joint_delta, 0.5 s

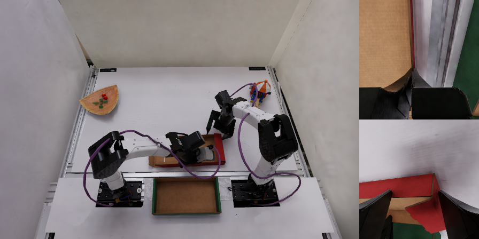R joints 21 100 65 -47 -8 41, 269 -151 26, 8 18 -98, -32 -93 -19, 79. L joints -67 96 59 -32 10 19, 118 -11 23, -1 -40 -92, -100 -4 3, 2. Camera -181 18 937, 51 1 -86, 0 -100 -1

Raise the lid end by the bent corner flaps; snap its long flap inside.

R296601496469001027499 L503499497507497494498
